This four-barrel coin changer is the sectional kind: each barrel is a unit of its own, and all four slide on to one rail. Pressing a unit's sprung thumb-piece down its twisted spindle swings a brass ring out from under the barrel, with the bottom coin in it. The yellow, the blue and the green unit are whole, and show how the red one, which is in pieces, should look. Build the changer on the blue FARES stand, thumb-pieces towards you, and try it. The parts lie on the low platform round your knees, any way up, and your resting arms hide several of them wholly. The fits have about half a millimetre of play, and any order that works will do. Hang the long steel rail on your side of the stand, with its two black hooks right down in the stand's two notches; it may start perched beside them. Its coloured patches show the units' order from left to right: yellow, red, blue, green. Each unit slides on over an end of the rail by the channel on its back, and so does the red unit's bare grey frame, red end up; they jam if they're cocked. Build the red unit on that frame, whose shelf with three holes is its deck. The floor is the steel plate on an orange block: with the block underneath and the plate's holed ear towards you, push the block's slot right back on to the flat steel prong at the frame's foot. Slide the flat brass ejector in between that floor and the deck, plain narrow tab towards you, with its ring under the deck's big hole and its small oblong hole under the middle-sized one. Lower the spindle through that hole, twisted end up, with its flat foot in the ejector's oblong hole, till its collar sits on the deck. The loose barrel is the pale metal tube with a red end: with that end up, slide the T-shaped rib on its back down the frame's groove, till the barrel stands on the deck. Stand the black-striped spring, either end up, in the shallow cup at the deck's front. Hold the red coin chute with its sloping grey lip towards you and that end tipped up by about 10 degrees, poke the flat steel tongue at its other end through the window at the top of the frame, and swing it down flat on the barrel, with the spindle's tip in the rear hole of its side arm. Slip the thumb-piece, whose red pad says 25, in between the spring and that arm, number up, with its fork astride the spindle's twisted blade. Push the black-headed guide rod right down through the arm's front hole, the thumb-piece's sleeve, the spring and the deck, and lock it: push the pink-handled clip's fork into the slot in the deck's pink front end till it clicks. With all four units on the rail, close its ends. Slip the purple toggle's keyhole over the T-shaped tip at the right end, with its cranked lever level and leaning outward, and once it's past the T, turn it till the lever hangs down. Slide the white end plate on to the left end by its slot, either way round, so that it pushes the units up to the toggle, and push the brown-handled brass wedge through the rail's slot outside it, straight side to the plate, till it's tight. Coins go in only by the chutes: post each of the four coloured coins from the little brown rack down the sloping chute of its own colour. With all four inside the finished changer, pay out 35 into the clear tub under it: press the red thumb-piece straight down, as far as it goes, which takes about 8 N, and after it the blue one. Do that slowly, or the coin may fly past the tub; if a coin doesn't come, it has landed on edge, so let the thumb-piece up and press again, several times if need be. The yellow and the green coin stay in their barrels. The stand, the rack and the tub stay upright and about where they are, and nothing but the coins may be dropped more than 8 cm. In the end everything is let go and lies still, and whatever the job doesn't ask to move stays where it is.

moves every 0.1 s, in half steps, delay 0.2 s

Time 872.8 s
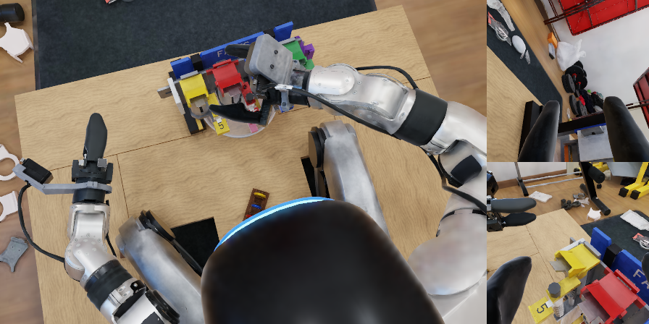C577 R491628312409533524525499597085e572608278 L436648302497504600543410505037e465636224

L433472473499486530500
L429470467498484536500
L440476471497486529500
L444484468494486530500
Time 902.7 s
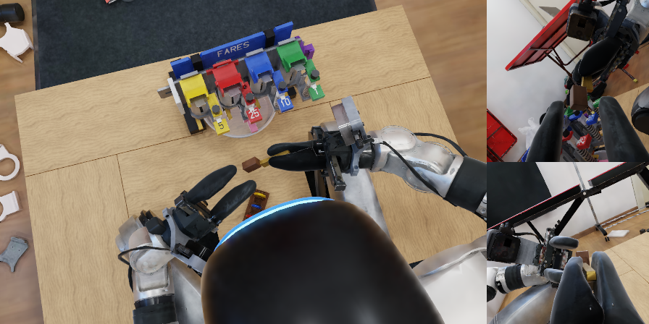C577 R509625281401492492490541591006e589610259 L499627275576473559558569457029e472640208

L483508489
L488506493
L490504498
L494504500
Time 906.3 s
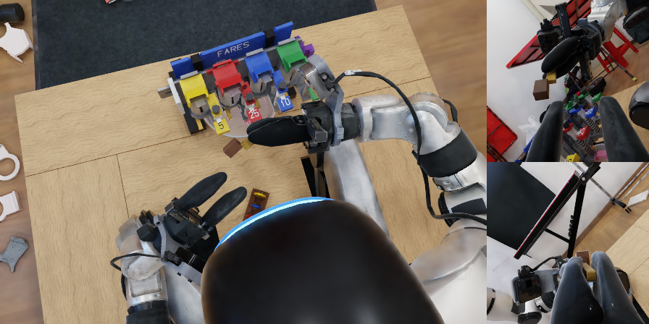C577 R502618286401501485492578562006e577621264 L496628273576473559558569457029e471639207

R499492497
R499492497
R499492497
R499492497
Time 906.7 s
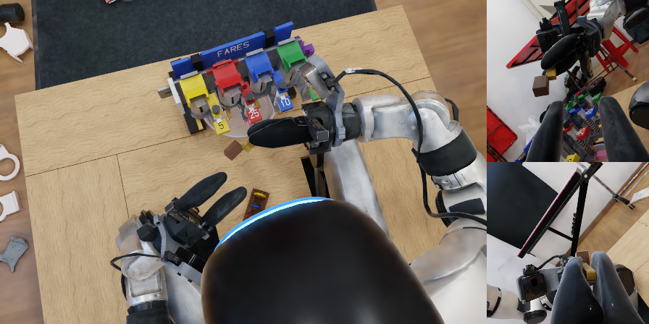C577 R502617286401501484491579560006e577621264 L496628273576473559558569457029e471639207

R499494497
R499494497
R499494497
R498494499
R498494499
R498494499
R499494497
R499494497
R499494497
R499494497
R499494497
R498494499
R498494499
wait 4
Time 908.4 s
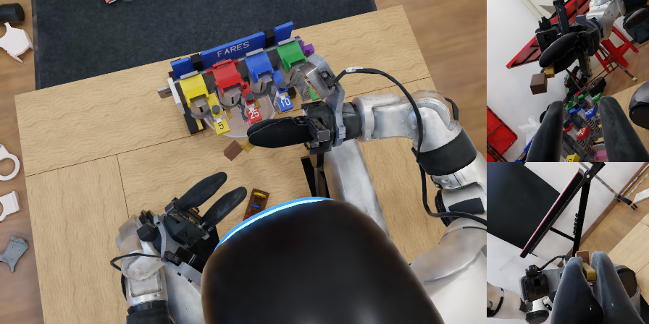C577 R502617285401500484490579560006e577621264 L496628273576473559558569457029e470639207

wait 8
L499500502499500502500e495498502
L500500506503500510500e482494506
L500500511505500519500e468486511
L503500514510502528500e454478518
L500500515514502534500e444470520
L498502514517502537500e442462521
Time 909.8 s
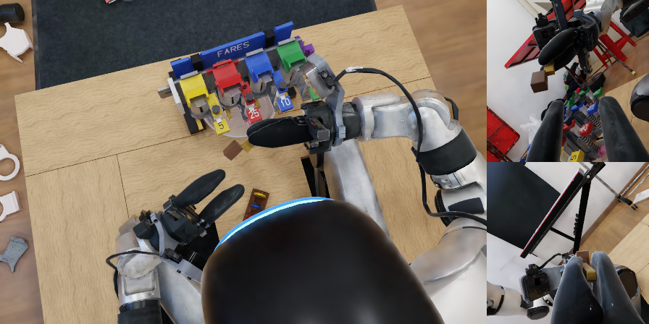C577 R502617285401500484490579560006e577621265 L496628275578480559551575458029e465636208

L493504512518502540500e442454520
L487504510519502538500e445450519
L482504506520502536500e451450514
L480502502518500531500e461454510
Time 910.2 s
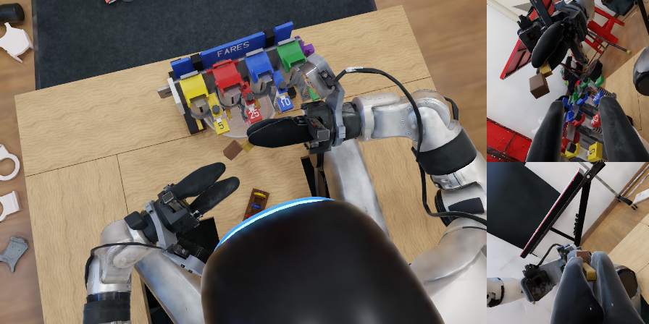C577 R502617285401500484490579560006e577621265 L494628277583495556527591468029e454628211

L480502501514500523500e472462506
L487498501509500515500e483476504
L493496501507500505500e491488505
L494496504
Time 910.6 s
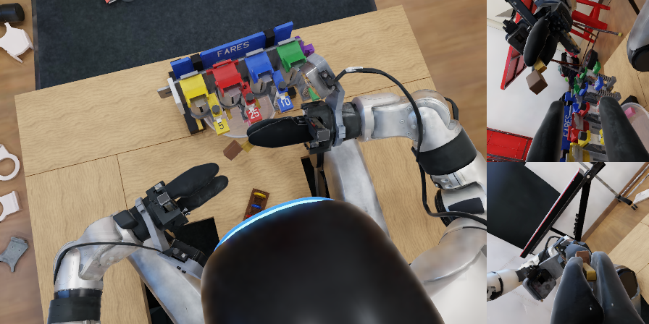C577 R502617285401500484490579560006e577621265 L492629276584502555514596474029e449622212

L495494507
L493494506
L493494508
L493494508
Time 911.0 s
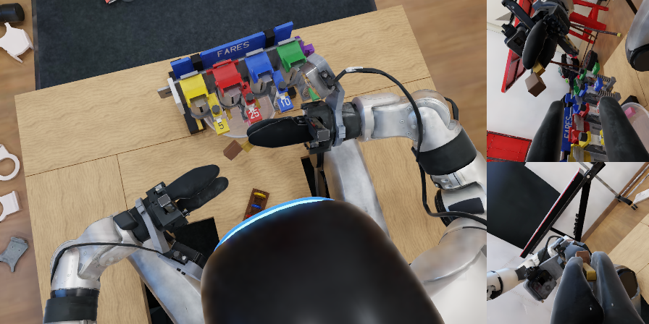C577 R502617285401500484490579560006e577621265 L492629276584502554514596475029e448621213

L491494507
L491494507
L491494507
L492494510e497496503
L492496514507496505500e495494507
L492498519510494508500e494492508
L491502527513492512500e493488512
L491502533518490514500e491486516
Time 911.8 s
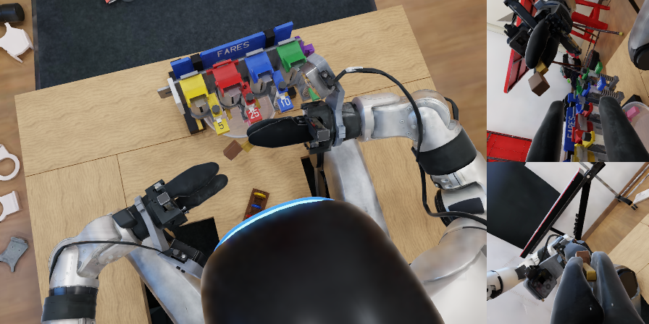C577 R502617285401500484490579560006e577621265 L491629278583502556512597479029e448620214

L490500535525490517500e490482520
L487498536530490521500e490480520
L486492533538494524500e489476521
L489486528544498524500e491474522
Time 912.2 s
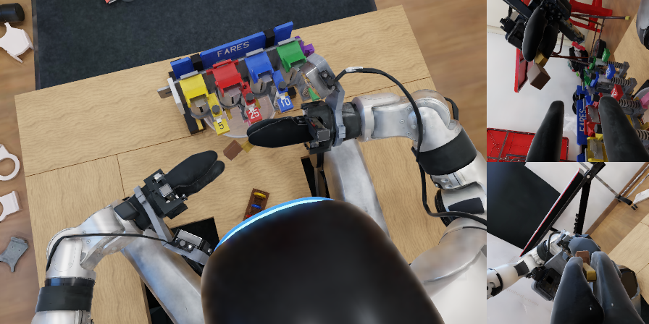C577 R502617285401500484490579560006e577621265 L490628284580501560503600494029e446617217

L490482520548502524500e490474520
L489480511550506525500e491472518
L493476501553512524500e491472516
L495474491553518524500e492472514
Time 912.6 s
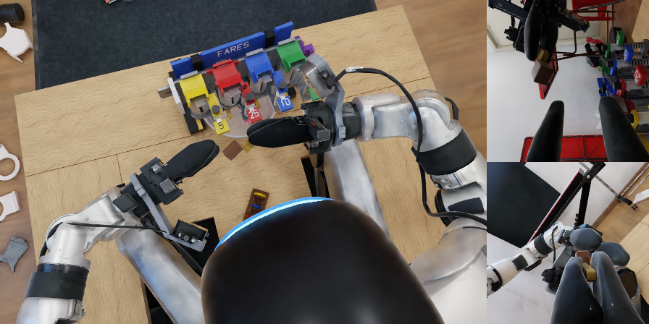C577 R502617285401500484490579560006e577621265 L489625286583495556489597523029e444612221

L499476482551522523500e495474513
L499480476545524523500e494474510
L498484473539524520500e494478508
L500486474533524515500e497482507
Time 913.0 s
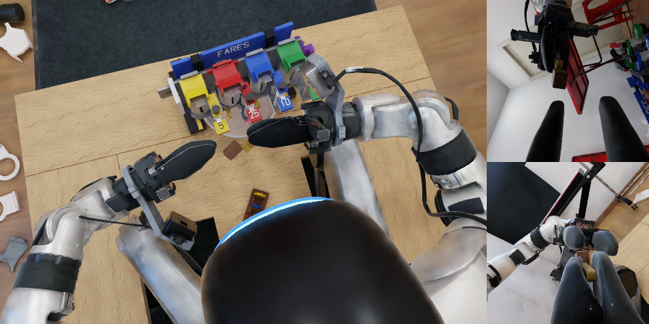C577 R502617285401500484490579560006e577621265 L489621283589492544483586549029e443608223

L498490478525520512500e498486506
L496494488518512509500e498490504
L494496498510504506500e499494502
L494494504507500503500
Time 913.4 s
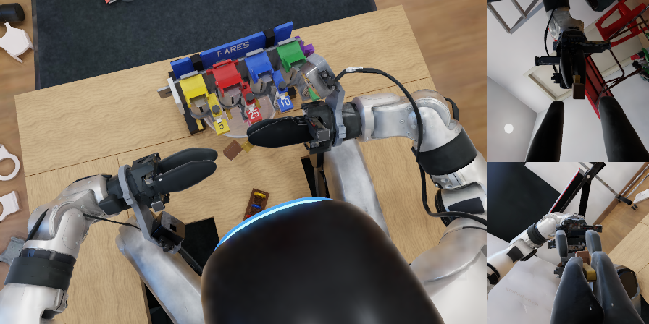C577 R502617285401500484490579560006e577621265 L490620278595493530485576563029e443606224

L493492506
L493492508
L493492508
L494492508
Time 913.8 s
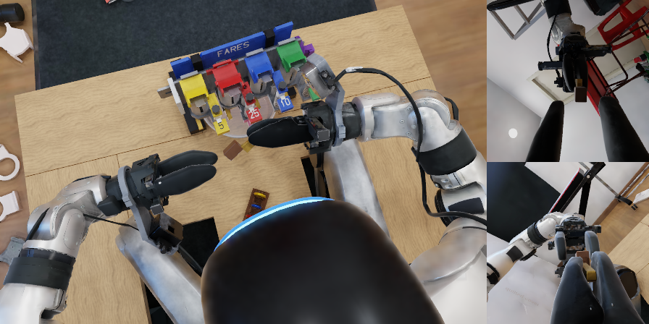C577 R502617285401500484490579560006e577621265 L490620278595493529486576564029e443605224

L495492507
L495494507
L495492507
L495492507
L495492507
L495492507
L495492507
L495492507
L495494507
L496496505
L497498503
hold
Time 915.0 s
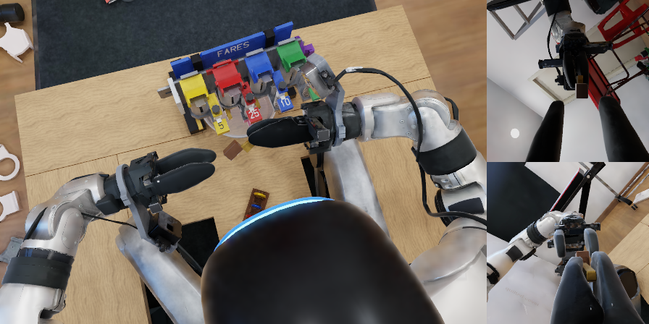C577 R502617285401500484490579560006e577621265 L490619278595493530485575565029e443605224

hold
L513496512499500502500
L523494518497500503500
L529492518
L521494511
L520494508
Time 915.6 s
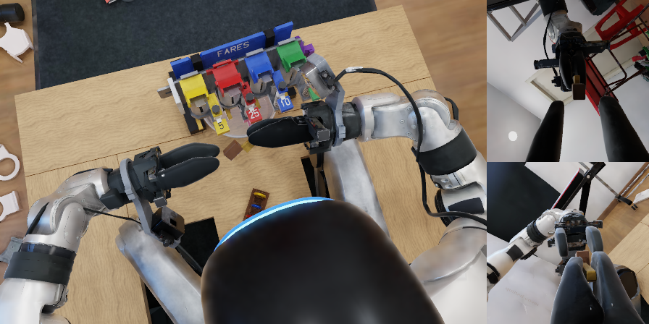C577 R502617285401500484490579560006e577621265 L492619281595496530483575564029e443605226

L521494506
L522492505
L516494504
L516494504
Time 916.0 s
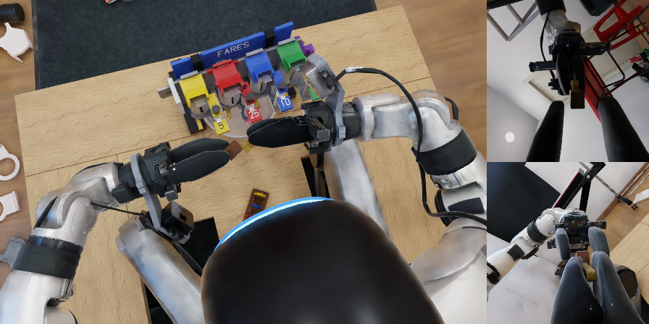C577 R502617285401500484490579560006e577621265 L495619282595496530483576563029e444606228

L517494505
L519492506
L516492504
L510492502
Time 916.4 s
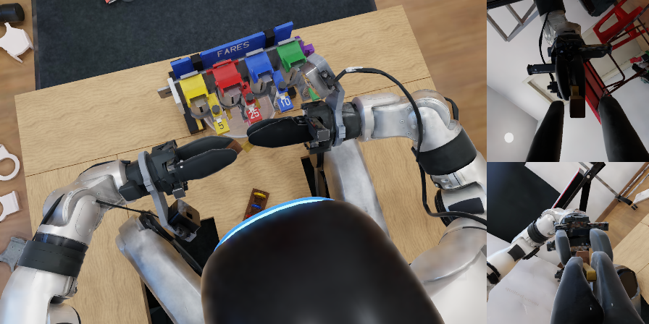C577 R502617285401500484490579560006e577621265 L497619283595496530483576563029e444607228

L506494500
L506492500
L504494500
L504494500
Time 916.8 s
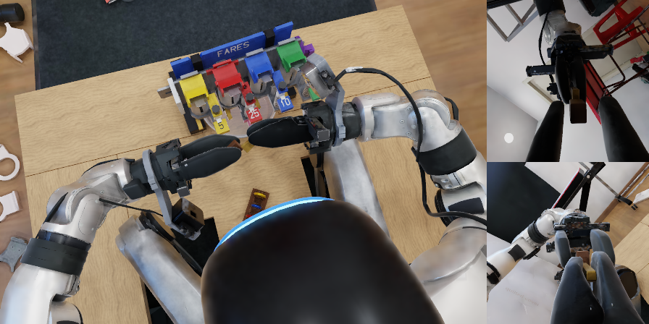C577 R502617285401500484490579560006e577621265 L498619283595497531483576563029e444607229

L504494500
L505494498
L505494498
L507490499
L509490499
L509490499501502498470
L507492499501502498470
L504494500501502498484
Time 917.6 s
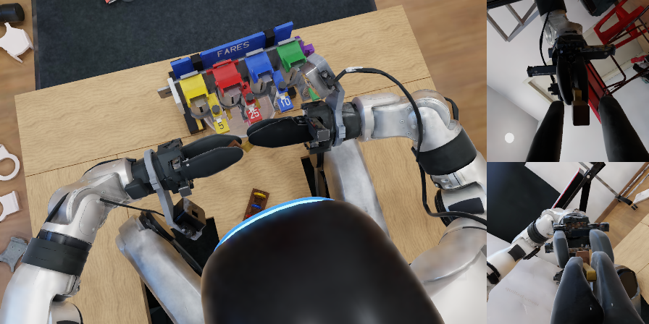C577 R502617286401500484490579560006e577621265 L499618283595496530483576563014e444607229

L504496500500500500489
L504496500500500500489
L504496500501500498489
L504496502
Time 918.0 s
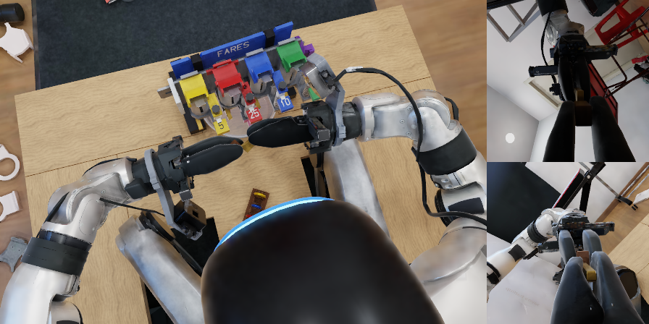C577 R502617285401500484490579560006e577621265 L499618283595496530483576563012e444607229

L504496502
L504496502
L504496500
L504496500
L502496501
L502496501
L504496500
R500502500501500498516 L504496502
R500502500500500500516 L502496501
R499500497500498500511 L503496499
L503496499
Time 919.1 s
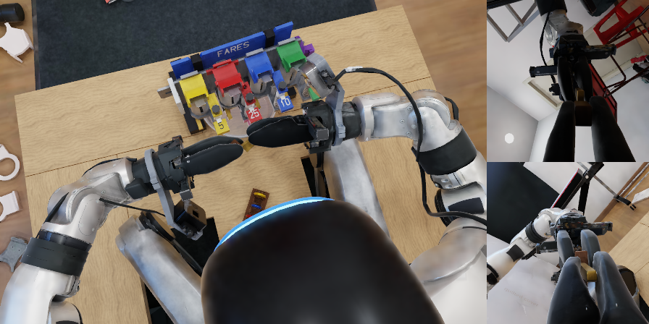C577 R502617286401501484491579560019e576621265 L499618283595496530483576563012e444607229

L503496499
L503496499
L503496499
R517500501 L503496499
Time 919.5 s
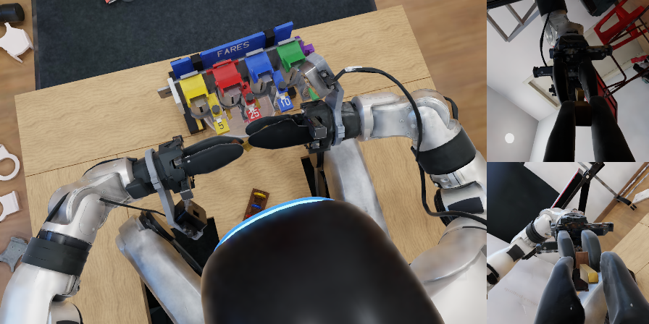C577 R502617286401501484491579560020e577621265 L499618283595496530483575563012e444607229

R529500503 L503496499
R534500507
R521498506
R519498508
R519500508
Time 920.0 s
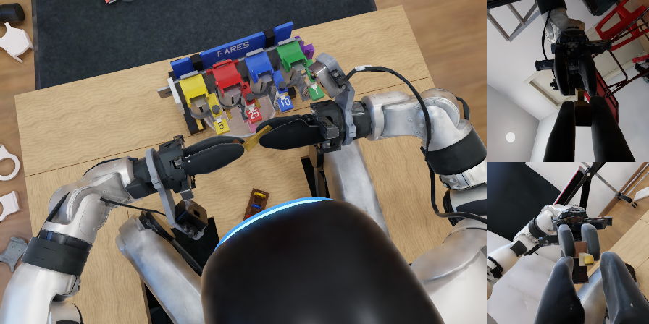C577 R506617286402500483490579560020e579619264 L499617283595495530483575564012e444607229

R520500508
R519500506
R519500506
R519500506
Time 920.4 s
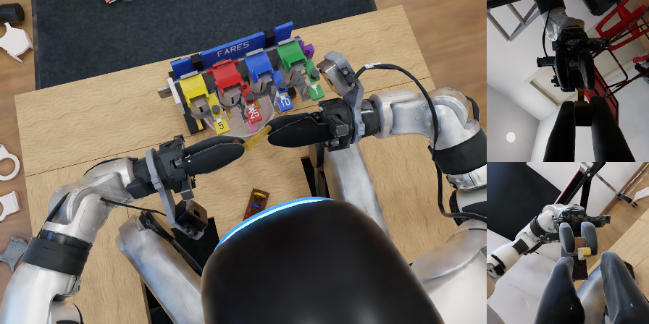C577 R509617286402500483490580560020e581618263 L499617283595495530484575564012e444607229

R515500506
R508500506e497506497
R505500504e496506498
R505500504
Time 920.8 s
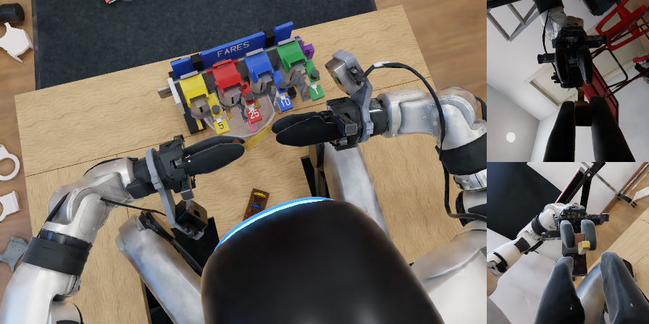C577 R511617287402500483490580560020e581618263 L499617283595495530484575564012e444607229

R503500503
R503500503
R503500503
R503500503
R503500503
R503500503
R503500503
hold
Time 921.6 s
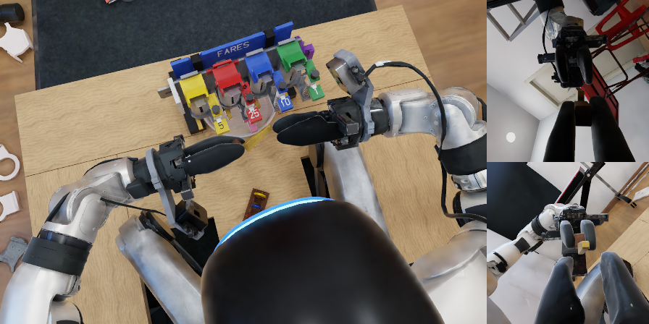C577 R511617287401500483490579560020e581619262 L499617283595495530484575564012e444607229

hold
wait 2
R497516523512512496540 L494500515497490490490
R493530545523522492540 L487500531493480480490
R489534558532528491540 L477502545492472473490
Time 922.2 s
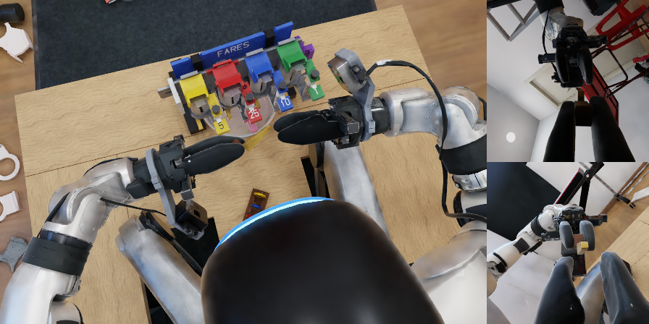C577 R511618289401503487494577563043e581619262 L499618284594492532485577562012e445608229

R491534559534528490532 L470502548492468473490
R493530555539524490520 L464506546491466475490
R493526553541522491508 L462510545491466475490
R494522547541520491500 L458514543490466477490
